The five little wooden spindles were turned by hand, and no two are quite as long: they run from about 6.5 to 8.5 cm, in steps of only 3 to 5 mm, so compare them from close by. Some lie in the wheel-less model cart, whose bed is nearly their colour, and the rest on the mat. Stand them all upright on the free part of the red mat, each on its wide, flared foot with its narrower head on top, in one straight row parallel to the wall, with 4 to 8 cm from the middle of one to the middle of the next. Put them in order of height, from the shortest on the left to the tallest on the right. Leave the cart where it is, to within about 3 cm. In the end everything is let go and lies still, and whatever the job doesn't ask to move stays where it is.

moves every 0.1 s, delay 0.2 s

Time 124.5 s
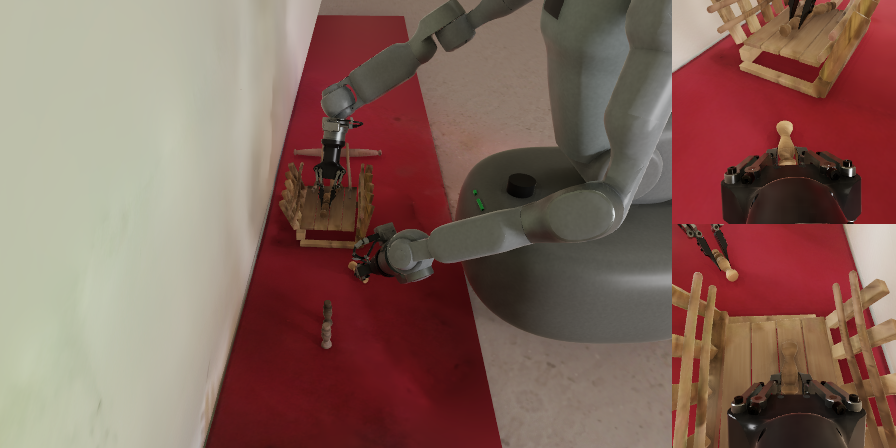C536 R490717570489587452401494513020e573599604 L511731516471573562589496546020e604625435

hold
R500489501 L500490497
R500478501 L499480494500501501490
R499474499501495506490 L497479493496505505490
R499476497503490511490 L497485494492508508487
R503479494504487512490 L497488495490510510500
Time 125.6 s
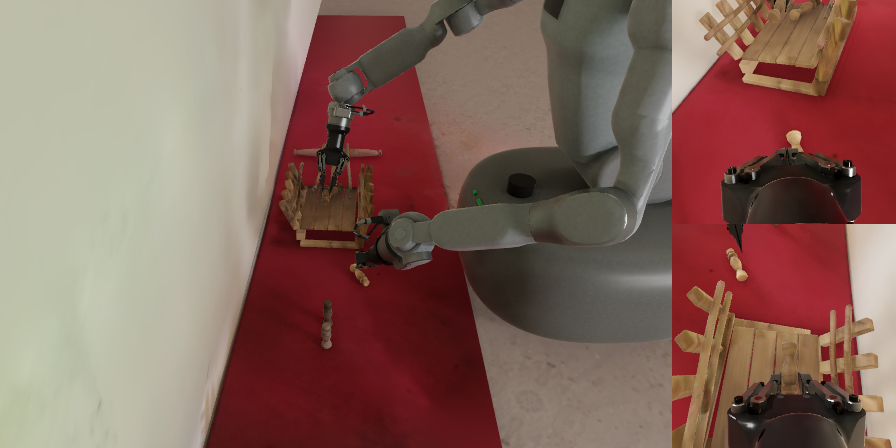C536 R490707571482588456402479498020e581593618 L510723512469577556593513534000e605623427

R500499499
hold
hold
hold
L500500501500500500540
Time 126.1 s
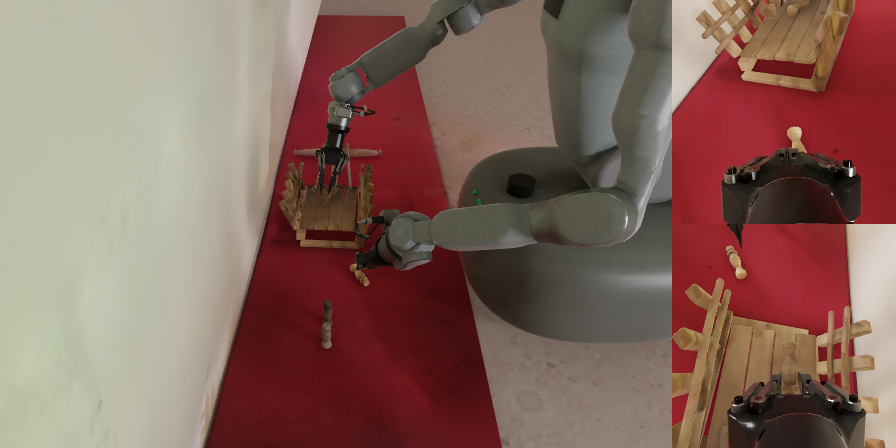C536 R490706570481588456403477497020e581593619 L509723511469577555593514533000e605623427

L500500500500500500540
L500500500500500500536
L500500500500500500516
L500500500500500500505
hold
hold
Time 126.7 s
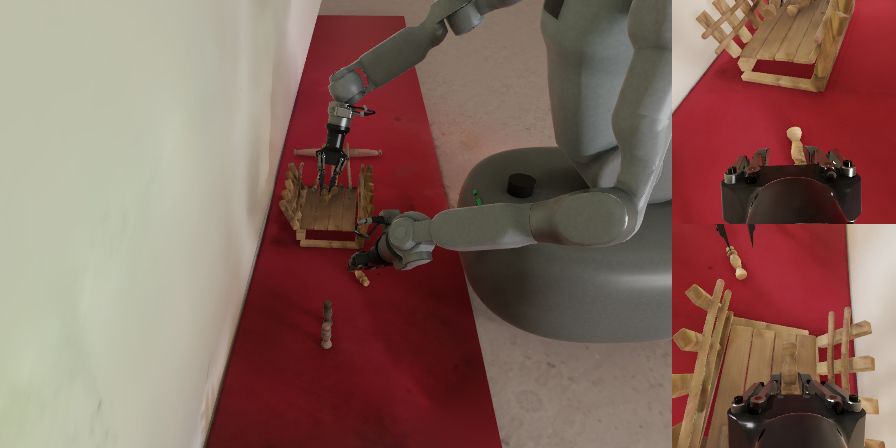C536 R490706570481588456403477497020e581593619 L509723511469577555593514533043e605623427

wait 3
L504505501501497496500
L508509501502495492500
L508512503503494491500
L505513502502494491500
L504509502502496494500
L500506502501497496500
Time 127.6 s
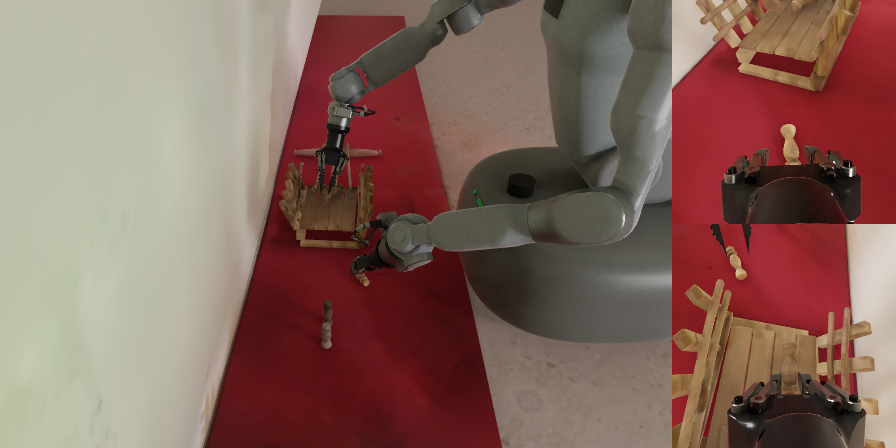C536 R490706570481588456403477497020e581593619 L512727512474579555592503540043e605624430

L500508501501497496500
L500505503501498497500
L500505501
L499505502
L499505503
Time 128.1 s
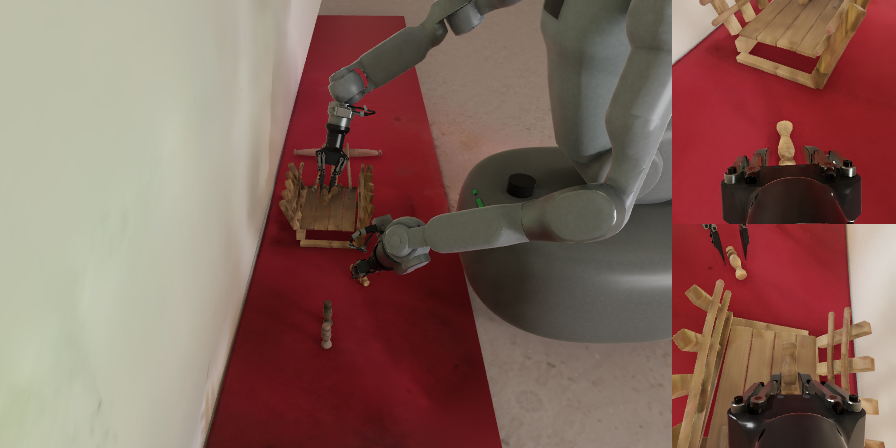C536 R490706570481588456403477497020e581593619 L512730513476580555590498543043e603624433

L499505502
L500504501e495498499
L500502500e496498497
hold
L500501498
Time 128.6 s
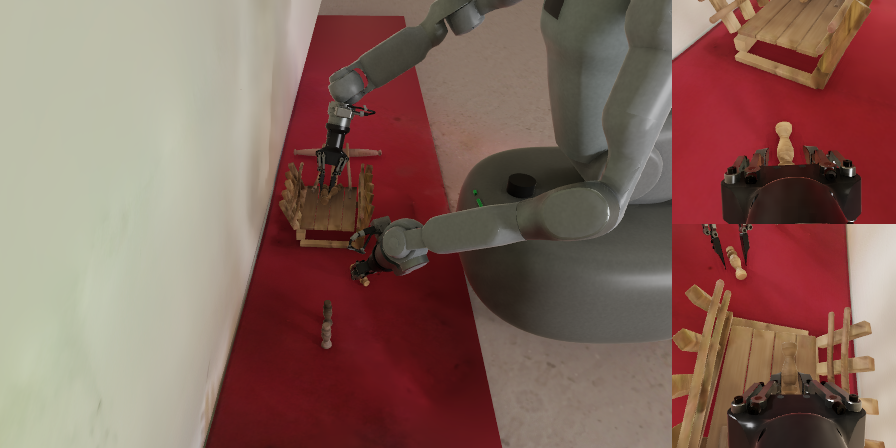C536 R490706570481588456403477497020e581593619 L512731515476579556590497543043e602624434

hold
hold
R501495499500498502490 L500501499500499500460
R501491497501496504490 L500501499500499500460
R502490496503494507490 L501500500500500499469
R503490495503492509490 L501500500500500499481
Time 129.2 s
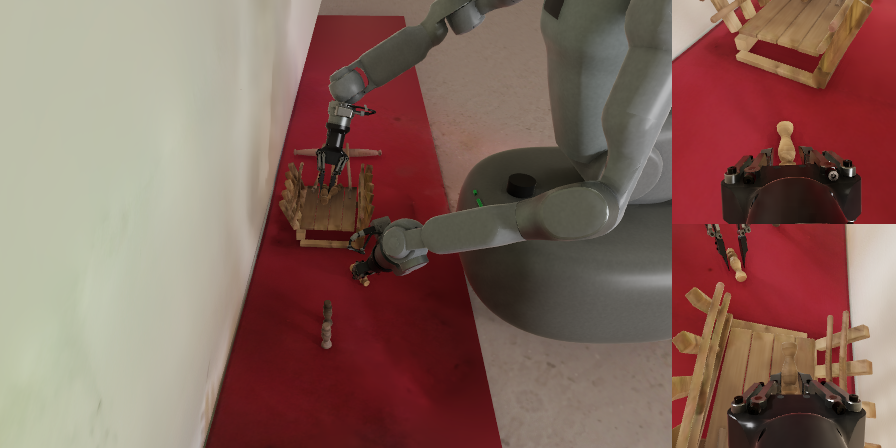C536 R489703569479587455404474494020e582592620 L512731514475579556590498543020e601624434

R505492491503490509490 L500500500500500500481
R505493491504490509490 L500500500500500500481
R505494488504490509490
R506496488504490509490
R506497488504491509490 L499490497e499496489
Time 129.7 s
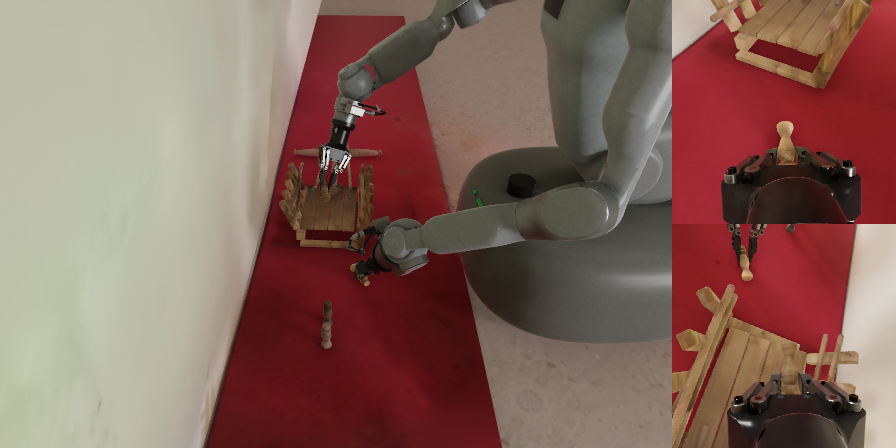C536 R490699564471586457412459477020e586590625 L512731514476580556590497543020e601624433

R506497488504491509490 L498480494e501495482
R505497488504490509490 L495479494497506505490
R505498488504490509490 L495482498495511508490
R506499487504490509490 L496487497493513510490
R506499487504491509490 L494488494492513512490
